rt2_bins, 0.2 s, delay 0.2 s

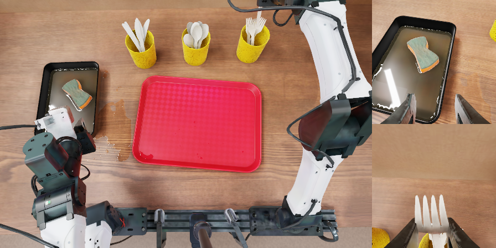R 592 -190 256, 74 10 -66, 7 -99 -8, 25. L 252 323 166, 82 21 -54, 25 -97 0, 37. Camera 55 30 790, 29 0 -96, -2 -100 -1

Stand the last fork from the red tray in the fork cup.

0 123 128 113 128 128 129 255 128 128 128 128 128 128 158
